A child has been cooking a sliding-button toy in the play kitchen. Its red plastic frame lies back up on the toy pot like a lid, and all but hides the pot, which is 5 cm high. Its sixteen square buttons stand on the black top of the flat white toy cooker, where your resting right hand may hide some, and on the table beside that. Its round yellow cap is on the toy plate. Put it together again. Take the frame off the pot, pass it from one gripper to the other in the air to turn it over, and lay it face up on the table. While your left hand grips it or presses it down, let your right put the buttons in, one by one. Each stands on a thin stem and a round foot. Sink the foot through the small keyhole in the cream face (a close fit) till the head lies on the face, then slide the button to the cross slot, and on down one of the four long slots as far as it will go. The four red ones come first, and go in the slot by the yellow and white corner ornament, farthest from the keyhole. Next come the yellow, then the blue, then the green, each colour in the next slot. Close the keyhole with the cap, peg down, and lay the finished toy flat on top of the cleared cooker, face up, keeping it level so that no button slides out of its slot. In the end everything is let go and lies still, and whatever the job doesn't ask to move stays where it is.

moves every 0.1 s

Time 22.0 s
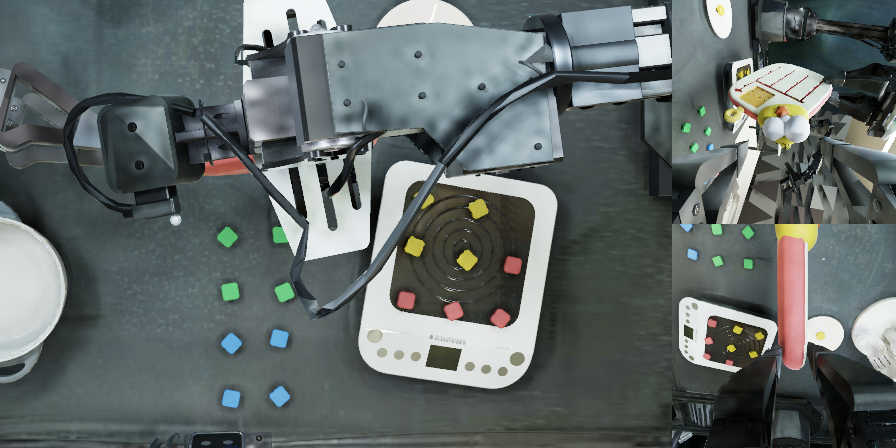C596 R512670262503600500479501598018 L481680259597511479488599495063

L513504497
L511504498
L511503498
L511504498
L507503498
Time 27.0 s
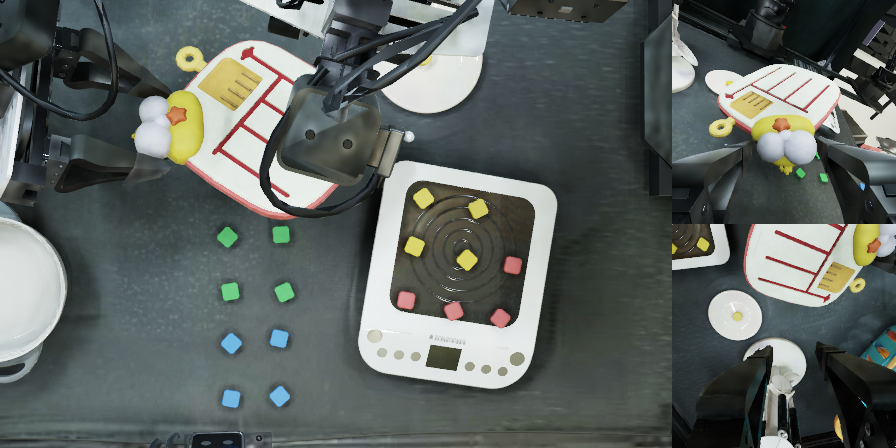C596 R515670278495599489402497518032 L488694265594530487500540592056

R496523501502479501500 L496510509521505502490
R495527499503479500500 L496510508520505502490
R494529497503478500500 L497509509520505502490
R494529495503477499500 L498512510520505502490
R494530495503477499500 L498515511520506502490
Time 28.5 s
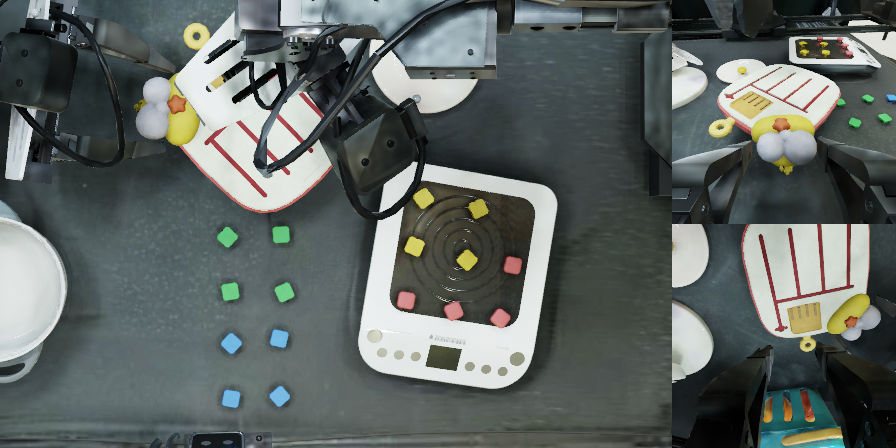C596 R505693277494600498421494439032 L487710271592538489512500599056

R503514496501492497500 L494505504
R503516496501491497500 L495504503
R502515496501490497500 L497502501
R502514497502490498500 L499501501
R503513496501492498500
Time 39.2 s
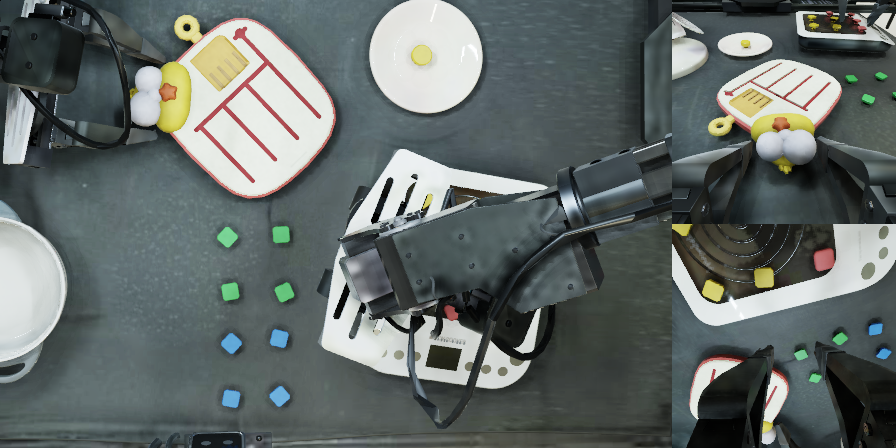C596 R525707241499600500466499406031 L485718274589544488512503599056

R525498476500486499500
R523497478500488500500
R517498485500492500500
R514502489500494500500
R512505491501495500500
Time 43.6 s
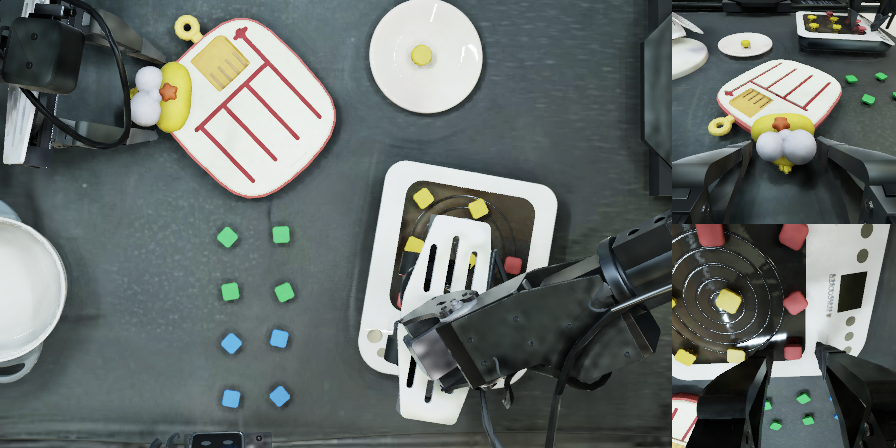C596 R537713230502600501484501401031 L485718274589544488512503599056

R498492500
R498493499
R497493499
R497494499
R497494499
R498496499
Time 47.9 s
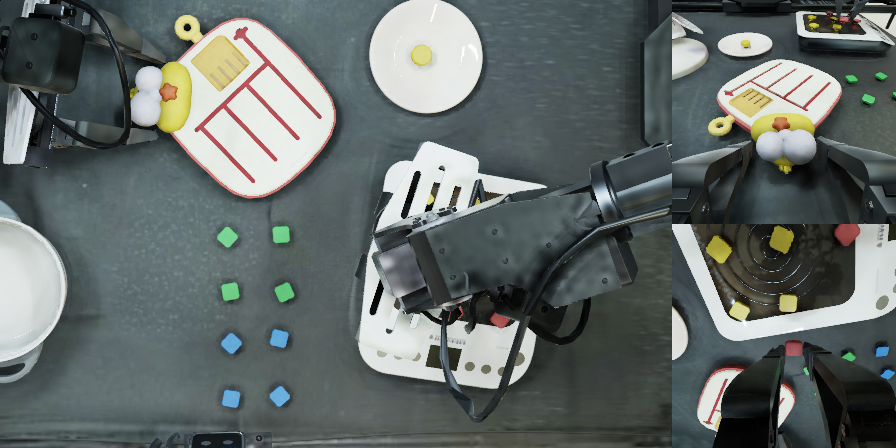C596 R530706245501600501468501405013 L485718274589544488512503599055

R474494534499514503490
R476496534499514503490
R476497534499514502490
R475497534499514502490
R475497533499513502490
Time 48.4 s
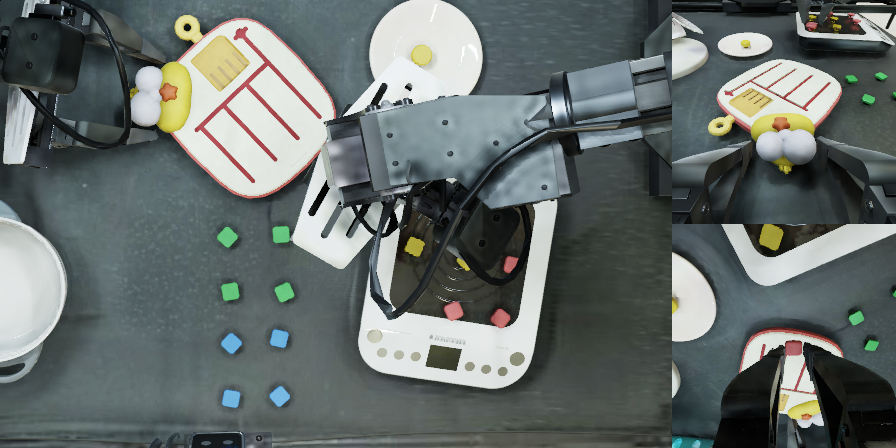C596 R520706260499600500450499414013 L485718274589544488512503599055

R476497535500514502490
R476497535500514502490
R476497535500514502490
R476501533500511502490
R477504528500509502490
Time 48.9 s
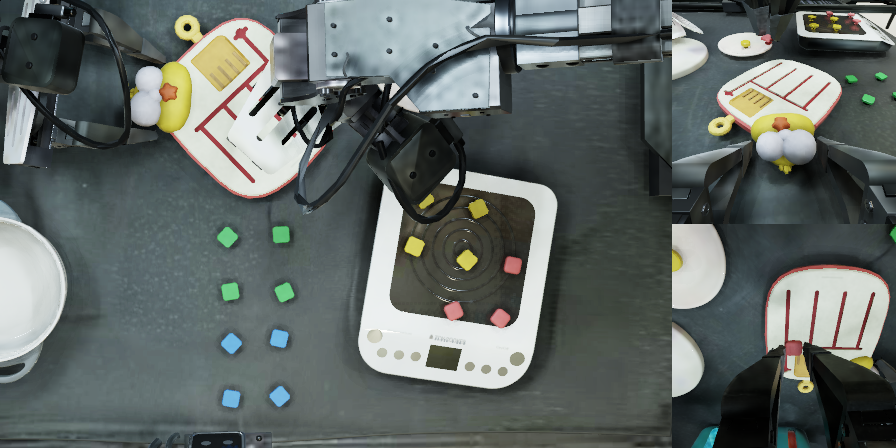C596 R511707275498600500434499425013 L485718274589544488512503599055

R480506523500507502490
R486502513500504502490
R488504508
R488505506
R487506506
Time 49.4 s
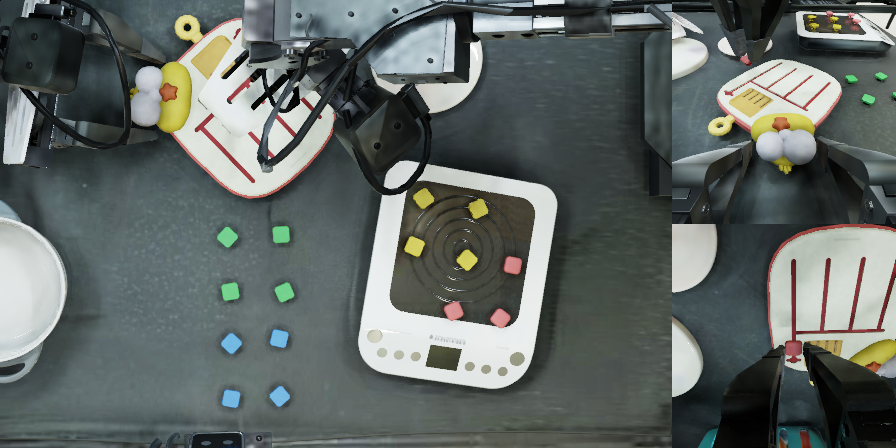C596 R508711280499600500430499428013 L485718274589544488512503599055

R489505507
R490501505
R490500504
R489499505
R489501505
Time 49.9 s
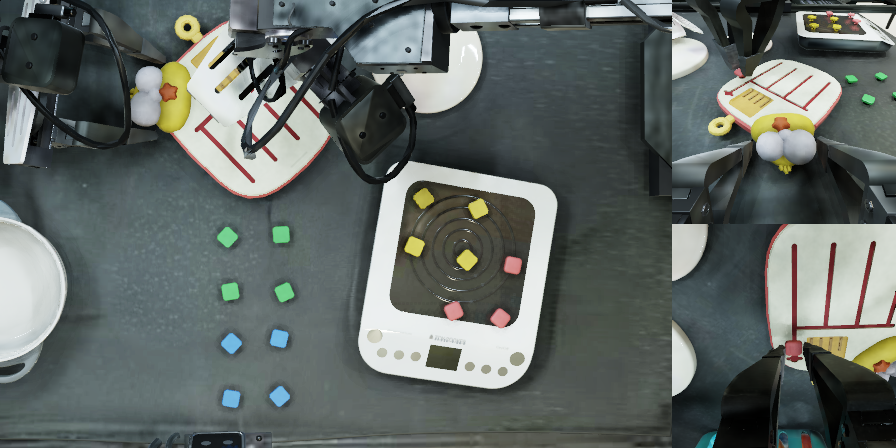C596 R506714282499600500430499428013 L485718274589544488512503599055

R489500506
R491499504
R493497503
R493496501
R494496501
R494495501
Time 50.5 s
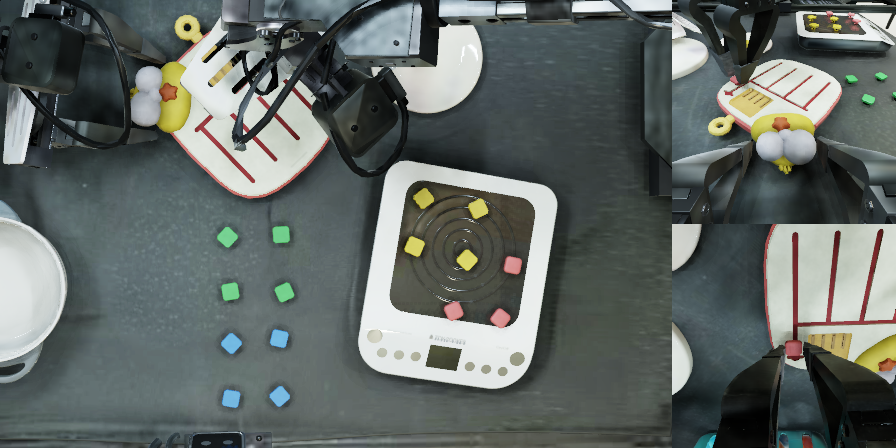C596 R504715283498600500430499428013 L485718274589544488512503599055

R494495501
R496496501
R497497500
R498498500
hold
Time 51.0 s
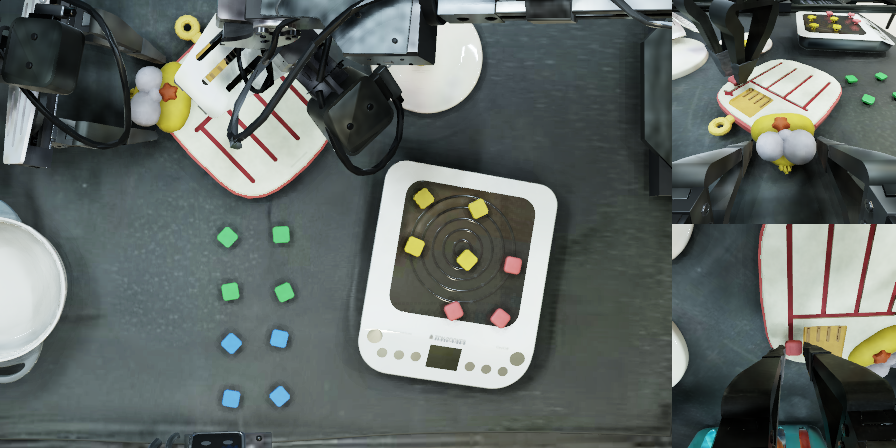C596 R503714283497600500430498428013 L485718274589544488512503599055

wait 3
R499500502
R497501504
R497502506
R498504506
R498503504
R498503504
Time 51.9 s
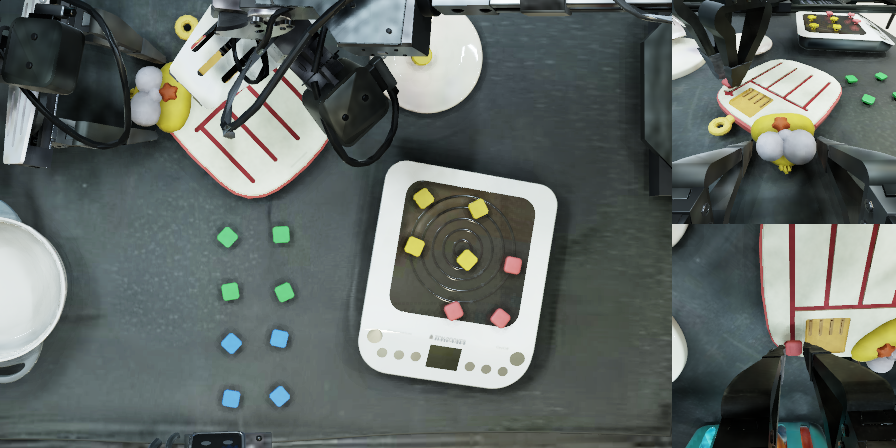C596 R502714285497600500430498428013 L485718274589544488512503599055

R499503502
R500502501
R500503501
R500503501
R500502501
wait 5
R499501501
R498502501
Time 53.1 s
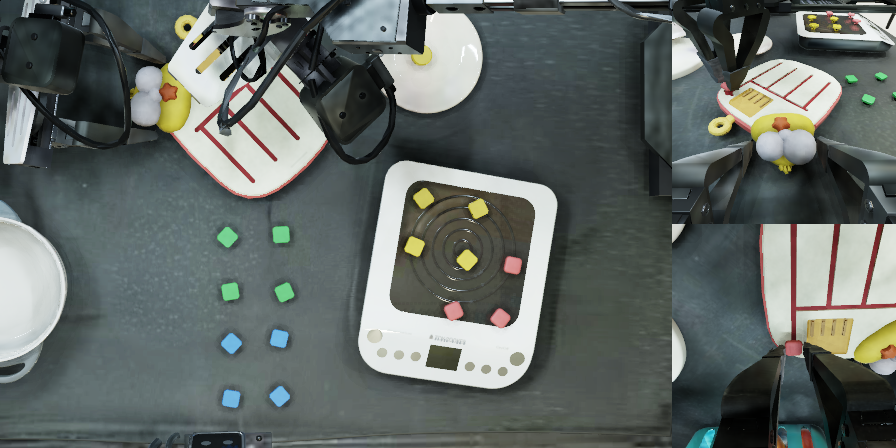C596 R502715286497600500430498428013 L485718274589544488512503599055

R498503500
R499504501
R499505501
R499504501
R499502500
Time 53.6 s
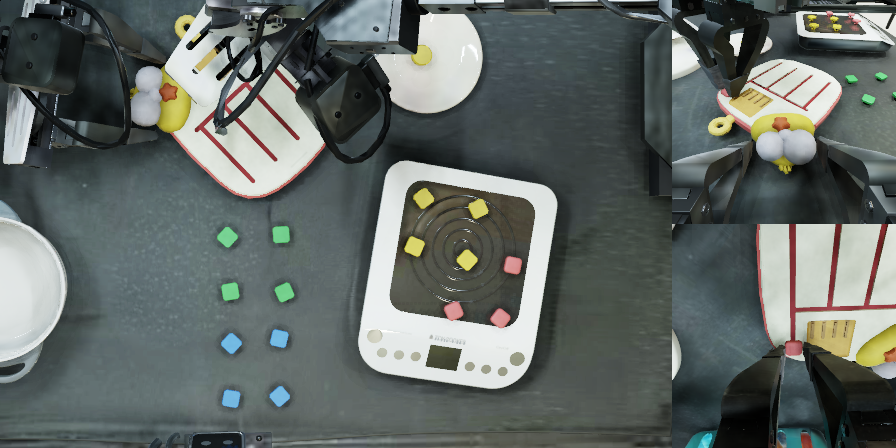C596 R501717286497600500430498428013 L485718274589544488512503599055

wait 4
R500501497
R500500494500499500490
R500500492
R501501491
R502499491
R504497491
R505496491
R508497491
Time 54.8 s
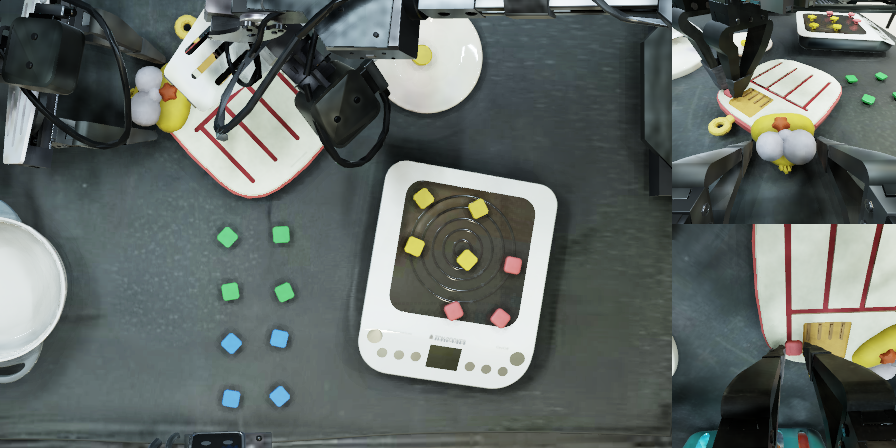C596 R501717285497600500431498428013 L485718274589544488512503599055

R510498490
R509498489
R510499489
R510498490
R511499490
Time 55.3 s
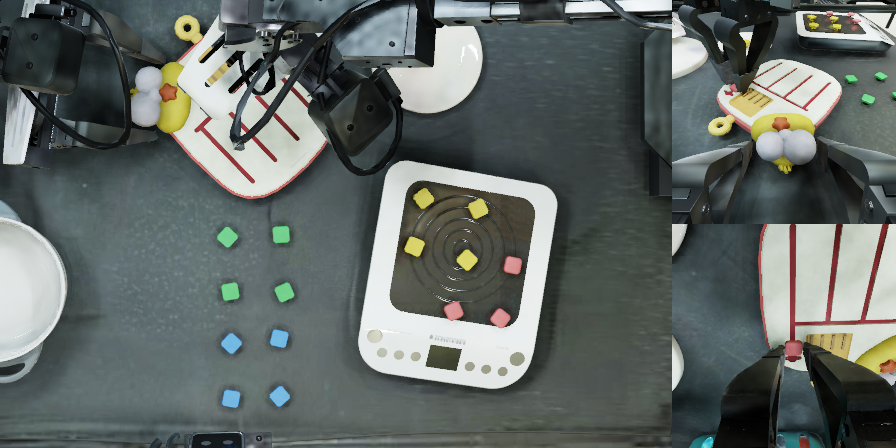C596 R503717283496600500431497428013 L485718274589544488512503599055

R511500490
R510500492
R507499493
R506500494
R505499494
R506499494
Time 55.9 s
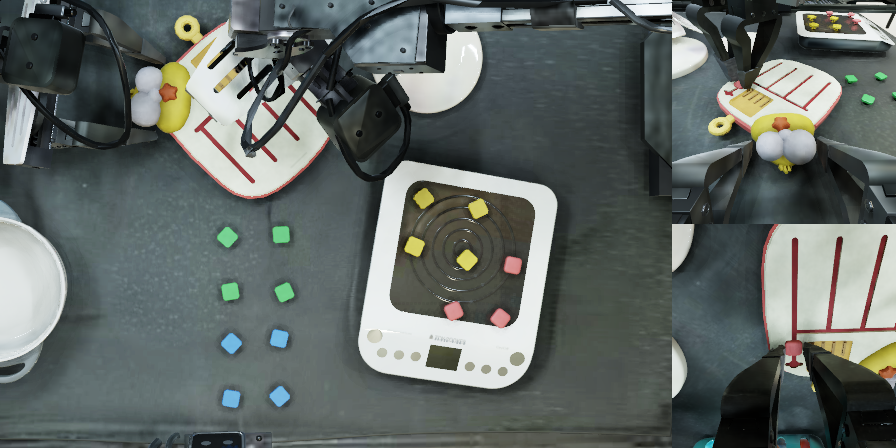C596 R505717282496600500431497428013 L485718274589544488512503599055

R506500495
R505499496
R502499497
R501499498
hold
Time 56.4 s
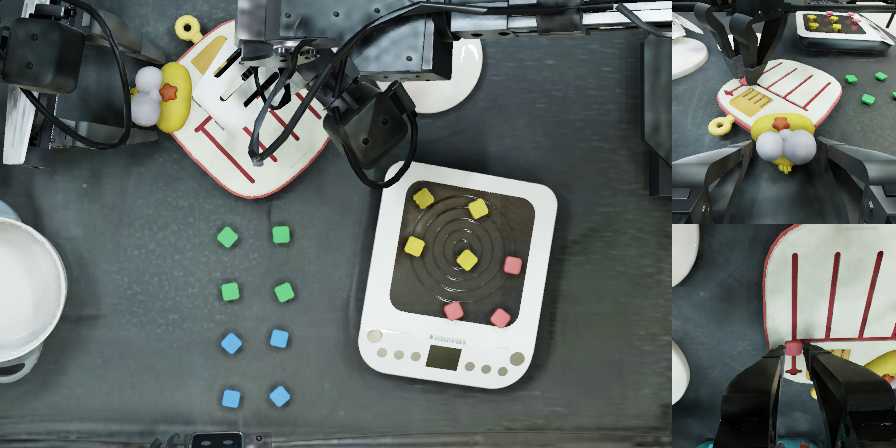C596 R506717281497600500431498428013 L485718274589544488512503599055

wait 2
R500499498
R500498496
R499499495
R499498495
R497500495
R496502495
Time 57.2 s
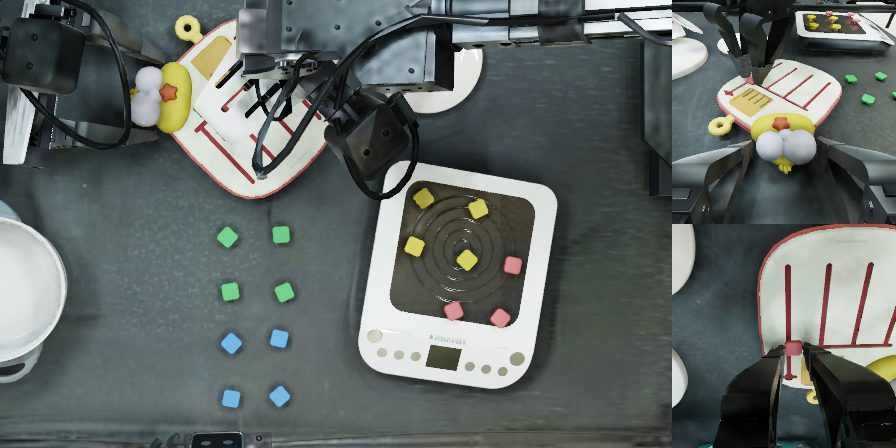C596 R506717279497600500431498428013 L485718274589544488512503599055

R495503496
R494502495
R492501493
R490502494
R490502495
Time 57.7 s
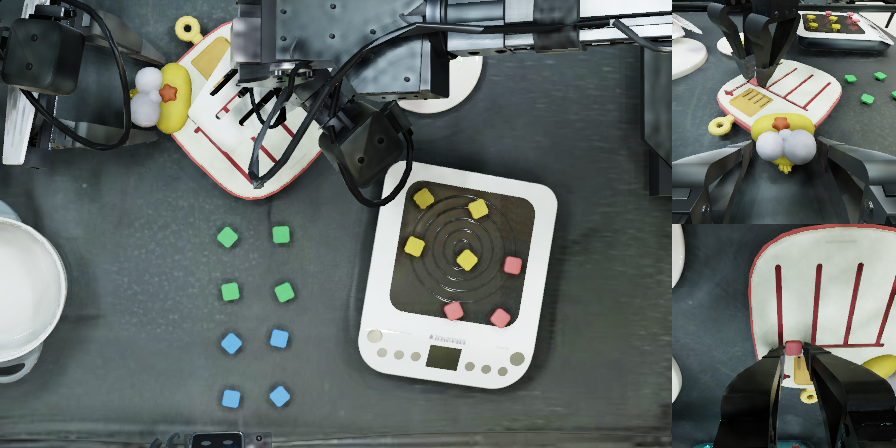C596 R505717278497600500431498428013 L485718274589544488512503599055

R490502497
R489502498
R489501497
R489501496
R490501496
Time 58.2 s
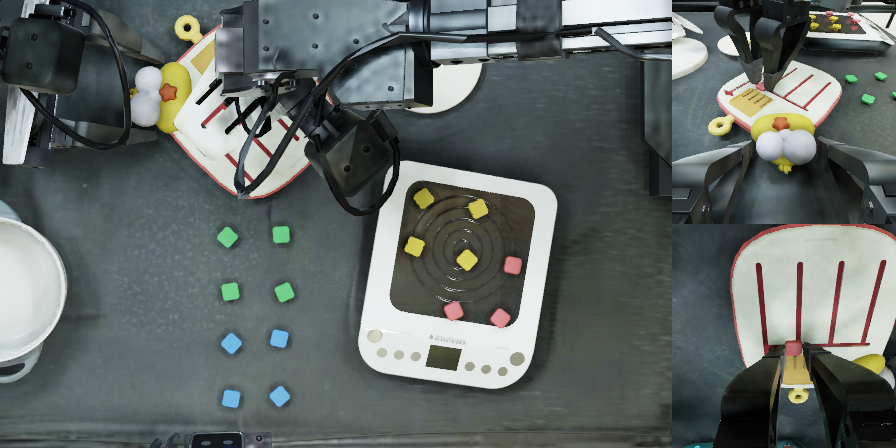C596 R503717276497600500431498428013 L485718274589544488512503599055

R490502495
R489501495
R490501496
R490501496
R490502496
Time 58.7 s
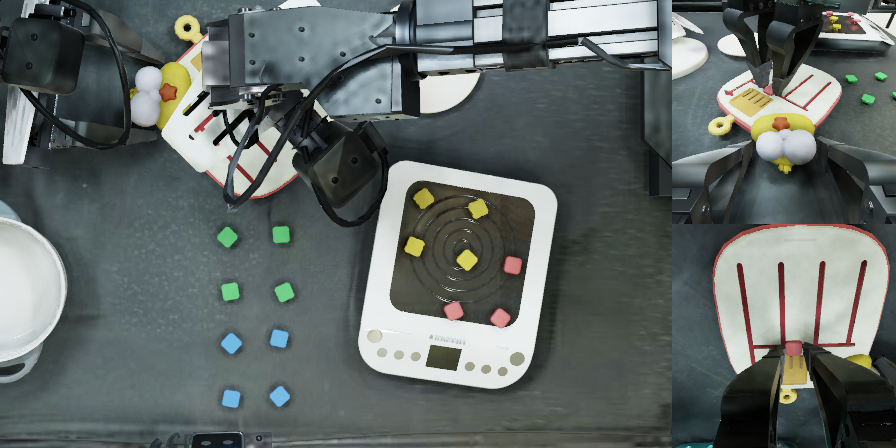C596 R500717274497600500431498428013 L485718274589544488512503599055

R491502496
R491502496
R490501496
R490501496
R490501496
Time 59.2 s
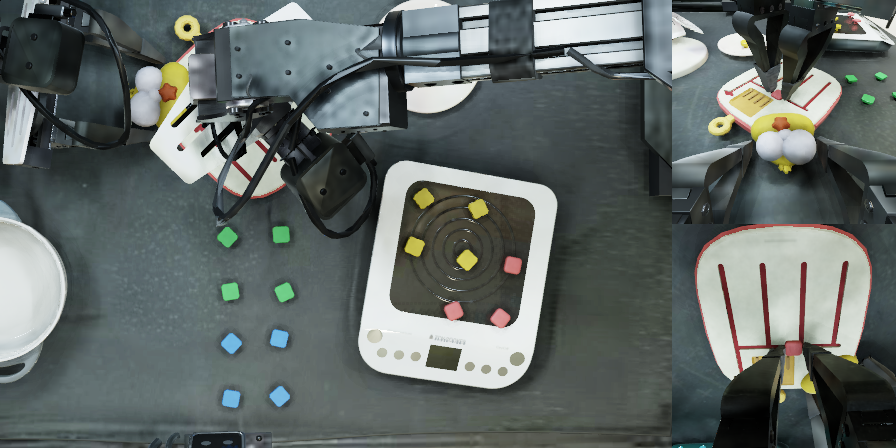C596 R498717272497600500431498428013 L485718274589544488512503599055

R490502496
R490501496
R491502495
R491501494
R491502494
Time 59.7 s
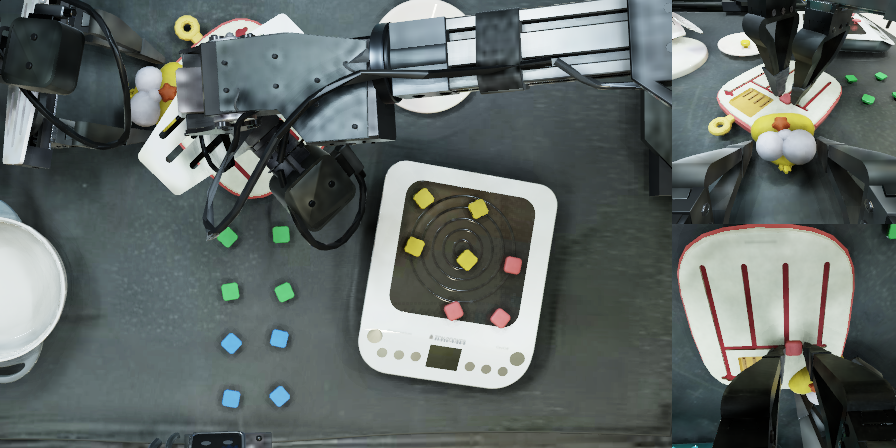C596 R496717269497600500431498428013 L485718274589544488512503599055

R491502493
R491502493
R491501493
R491501493
R491502492
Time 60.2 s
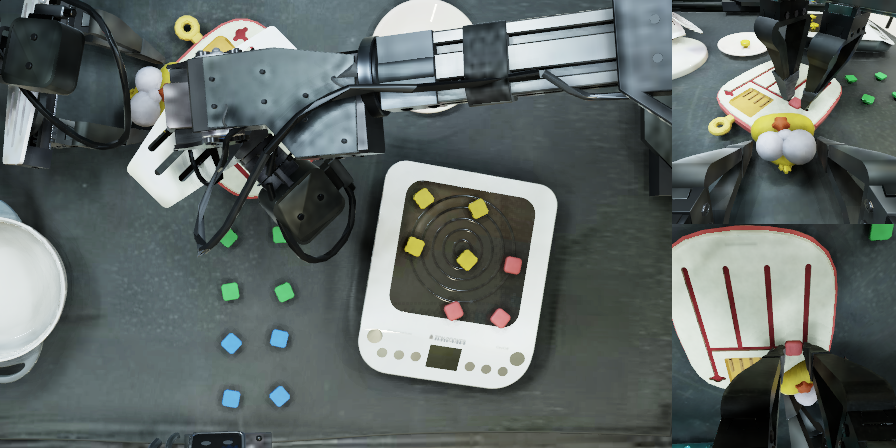C596 R494717267497600500431498428013 L485718274589544488512503599055

R491501491
R492502491
R491502490
R492501490
R495499492
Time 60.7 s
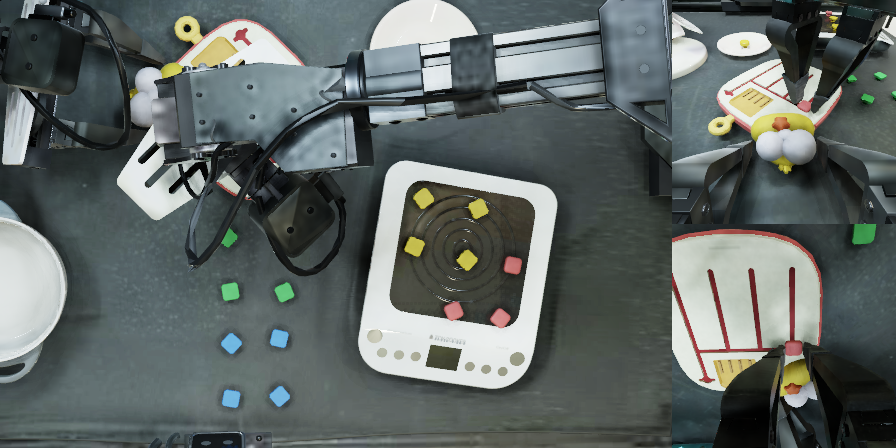C596 R493717265498600501430499428013 L485718274589544488512503599055

R497498492
R499498490
R502499490
R502499491
R503498491
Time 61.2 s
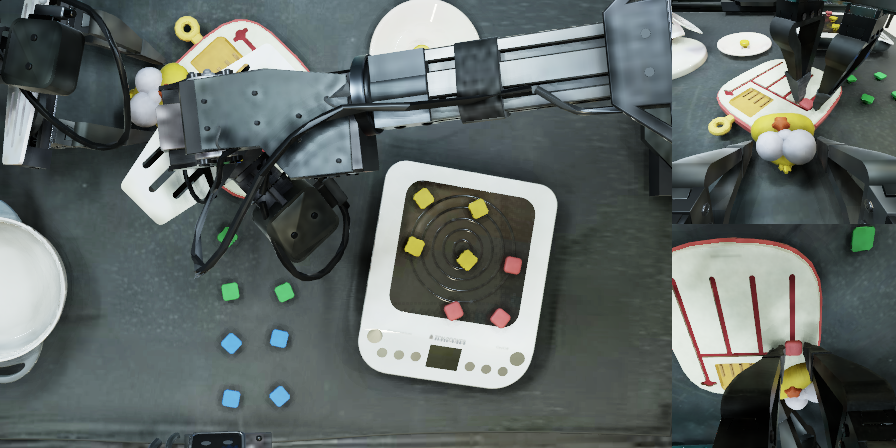C596 R494717264498600501430499428013 L485718274589544488512503599055

R505499493
R505499494
R504499494
R504498494
R504499493
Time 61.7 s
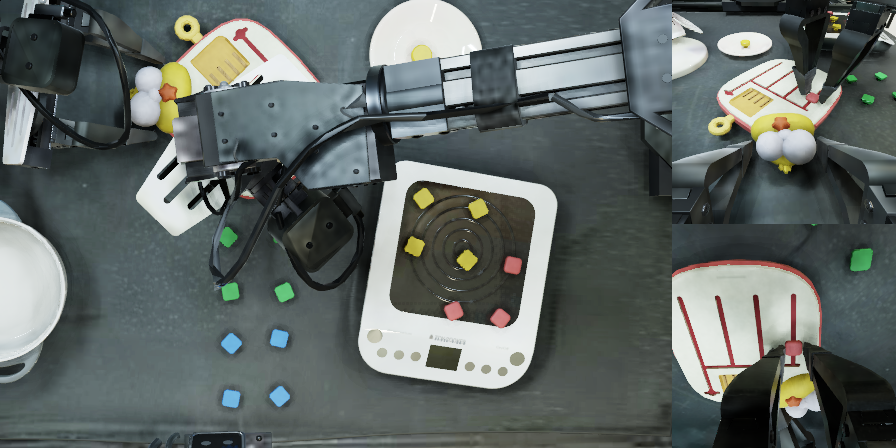C596 R497717262497600500431498428013 L485718274589544488512503599055

R504499493
R504500493
R503499494
R504498494
R505499493
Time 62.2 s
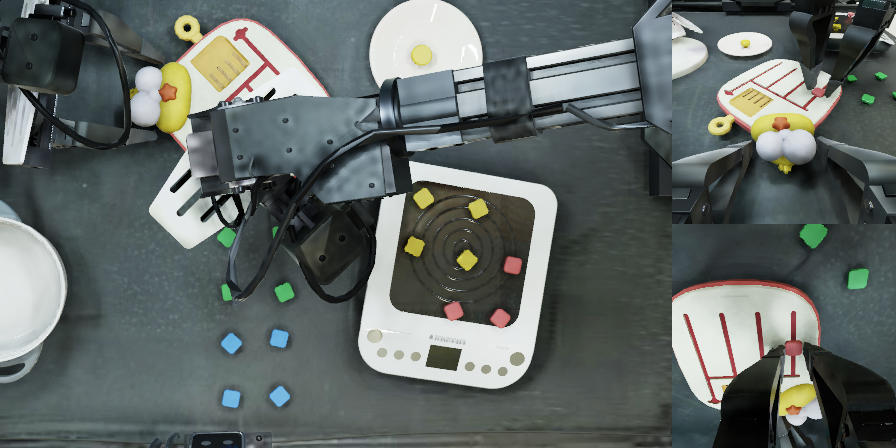C596 R499717260497600500431498428013 L485718274589544488512503599055

R504499493
R504499493
R504499493
R504499494
R504499494
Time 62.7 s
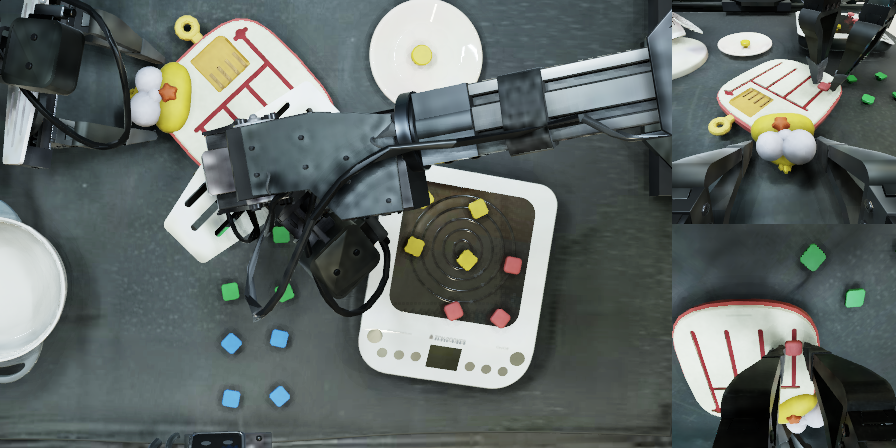C596 R502717258497600500431498428013 L485718274589544488512503599055

R503499494
R503499494
R503498494
R504499493
R504499494
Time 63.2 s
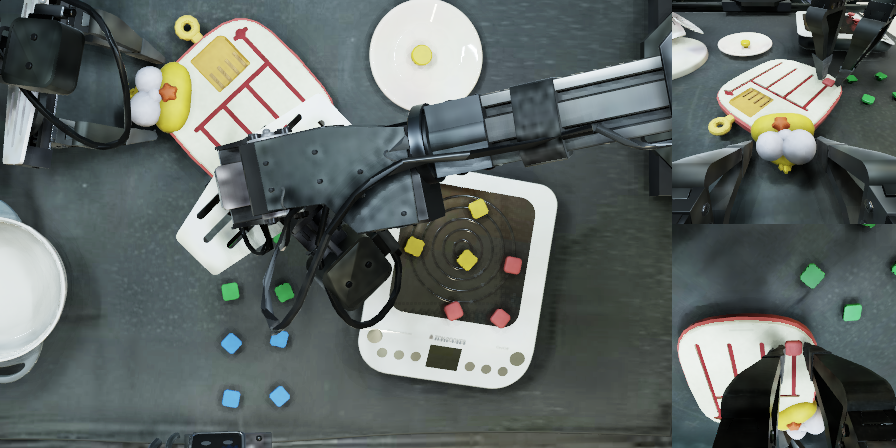C596 R504717255497600500431499428013 L485718274589544488512503599055

R504499495
R503499495
R501499496
R501499496
R501499496
R501499496
R502500496
R501499496
R501499496
R501500496
R501500496
R501500497
R501500497
R501500497
R501500497
R501500497
R501500498
R501500498
R501500498
R501500497
hold
R501500497
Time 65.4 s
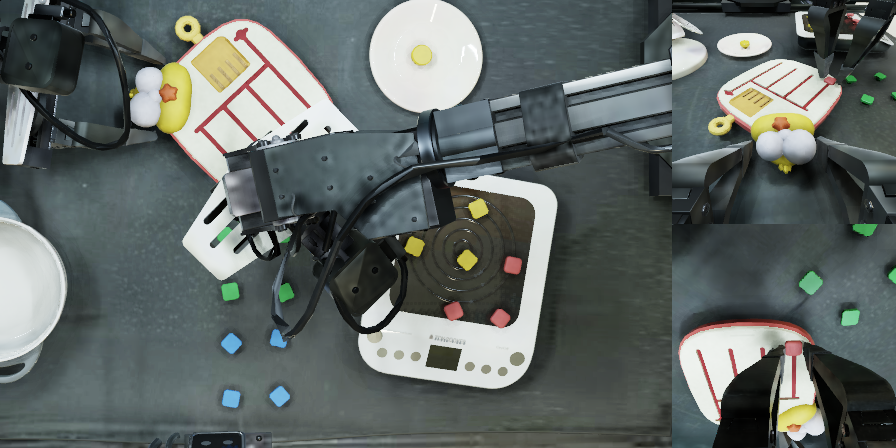C596 R504717255496600500431498428013 L485718274589544488512503599055

R501500498
R501500497
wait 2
R501500498
R501500498
hold
R501500498500501500514
R501500498500501500506
R501500498
R497499505
R496499509
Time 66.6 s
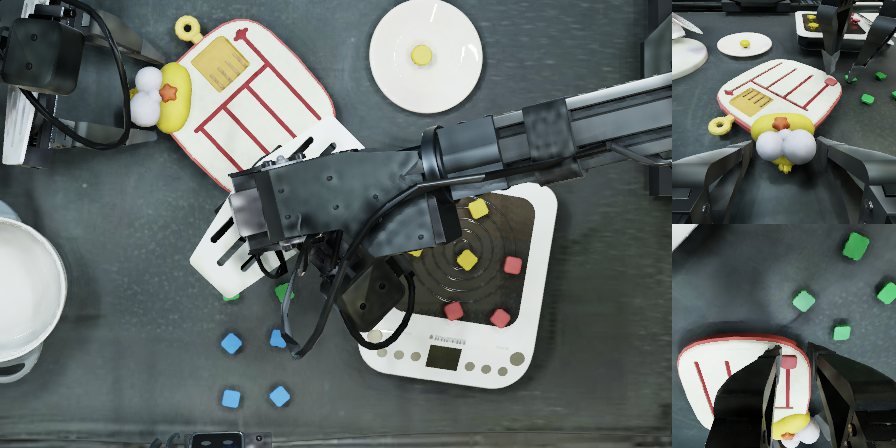C596 R506717251497600500431498427018 L485718274589544488512503599055

R496499509
R497499507
R500486502500500501513
R503473498500500500513
R514469490500502500508
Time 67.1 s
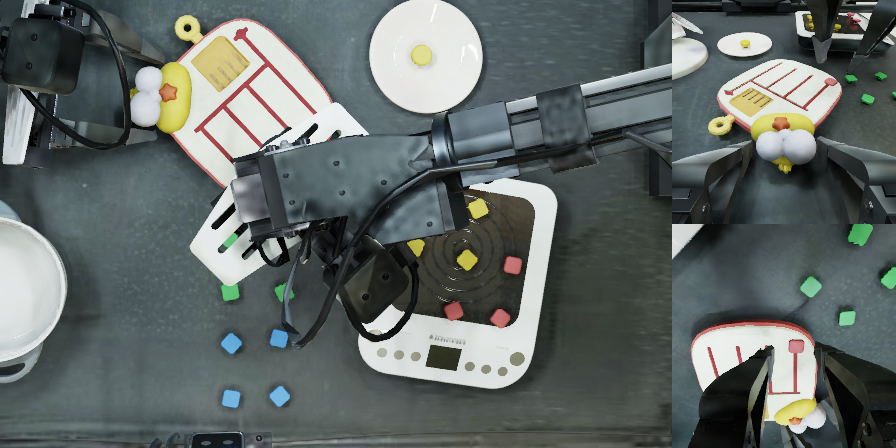C596 R507712254497600500430498429030 L485718274589544488512503599055

R521472483499505500500
R521482482499503500500
R527493479500505499500
R532499477500507499500
R535501474500508499500
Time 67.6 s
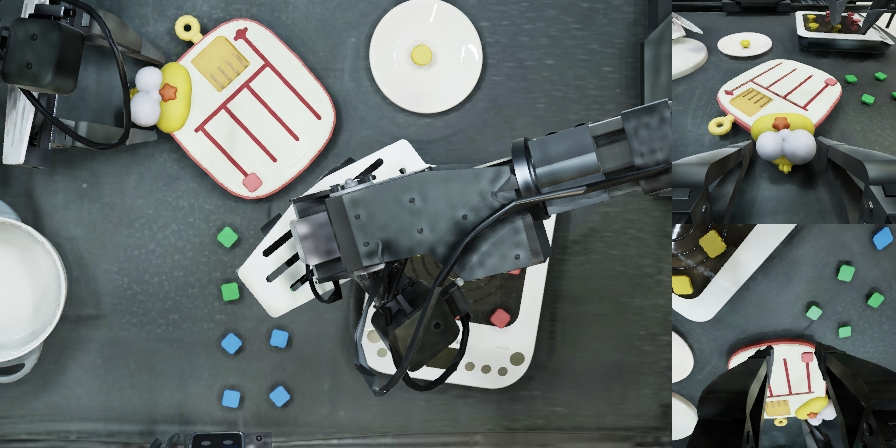C596 R517706247497600500422498438031 L485718274589544488512503599055

R536502472500508499500
R537502475500508498500
R536502475499508498500 L500501500
R537503476499508498500
R536503475500508499500
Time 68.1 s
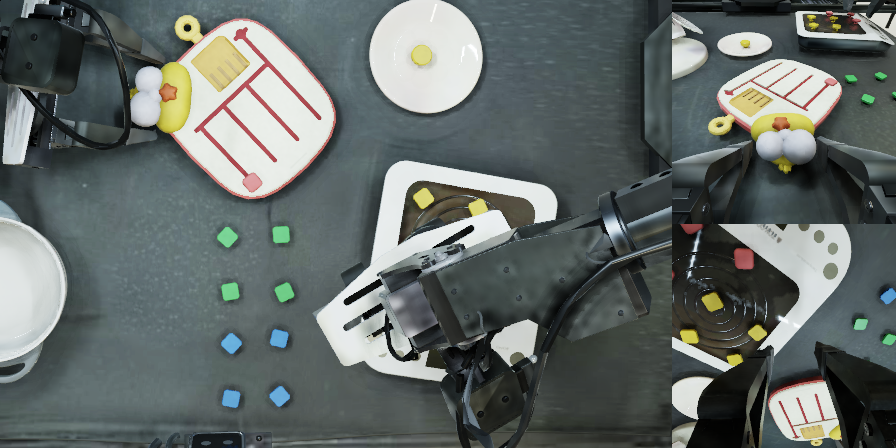C596 R532705237498600500413498450031 L485718274589544488512503599055

R533503477500507499500
R524503483500504499500
R520506487500503499500
R517509489500503499500
R516511489500502499500
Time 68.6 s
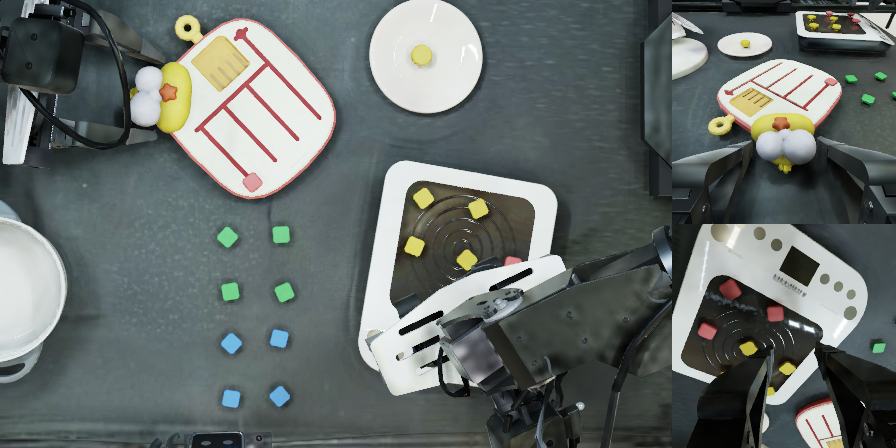C596 R541706231498600500409498458031 L485718274589544488512503599055

R514510489500501499500
R512509491
R510507493500501499500
R508508495
R505510497
